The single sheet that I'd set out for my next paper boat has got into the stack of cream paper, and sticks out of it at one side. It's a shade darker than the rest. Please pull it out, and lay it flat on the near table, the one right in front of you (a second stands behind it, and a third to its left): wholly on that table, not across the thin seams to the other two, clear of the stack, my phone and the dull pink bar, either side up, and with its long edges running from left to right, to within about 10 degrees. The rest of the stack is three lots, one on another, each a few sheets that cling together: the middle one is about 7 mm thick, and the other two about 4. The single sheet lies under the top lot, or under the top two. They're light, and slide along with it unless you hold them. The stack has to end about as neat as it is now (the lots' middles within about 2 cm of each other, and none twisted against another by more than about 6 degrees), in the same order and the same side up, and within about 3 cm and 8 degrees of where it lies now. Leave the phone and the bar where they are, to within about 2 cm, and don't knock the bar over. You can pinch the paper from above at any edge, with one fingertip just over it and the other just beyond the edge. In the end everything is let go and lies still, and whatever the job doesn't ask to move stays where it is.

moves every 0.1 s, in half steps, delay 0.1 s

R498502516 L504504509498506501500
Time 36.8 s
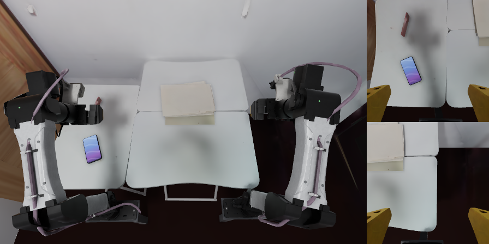C560 R573644344498587548600501502094 L412640341495587550600504504094

R498504530502498499500 L509508518497510502500
R495508568503496498500 L523520542493524507492
R490508596506494498500 L534526562492536510492
R480514622509492499500 L547532577493546514488
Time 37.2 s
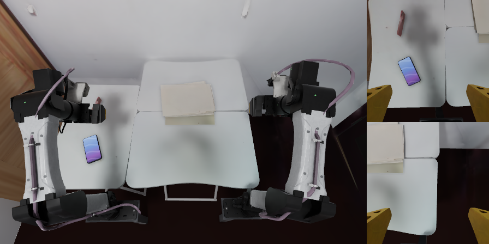C560 R573647351497588548600501505094 L414644344497589546600504498089

R474514633511494498500 L553530583494552516492
R466520636511494498494 L563530583497556517489
R461526637512496499494 L567532583497558517492
R452534633512496499495 L574540578497560517488
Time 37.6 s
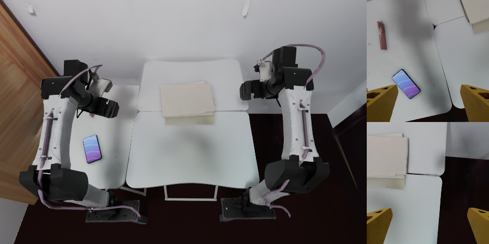C560 R567654376494586550599500512089 L426655358504593536594508468072

R444538629510496501500 L580544576497560517492
R436546624510494501500 L587550569498562516489
R434550624512496499500 L591554567498562516492
R425560615512496499500 L596558556498562516488
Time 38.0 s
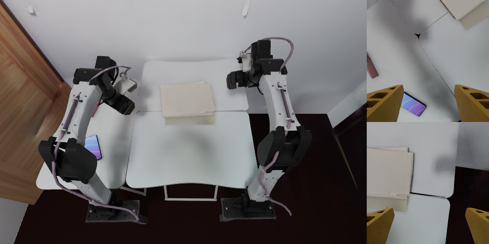C560 R558664395491585553599500517087 L438666367507596528581511443059

R419564612511496502500 L598562553498562516492
R412572602511496502495 L604568544500562514489
R410576599511496502495 L606572540499562513492
R405584588511496502500 L608576529497562514490
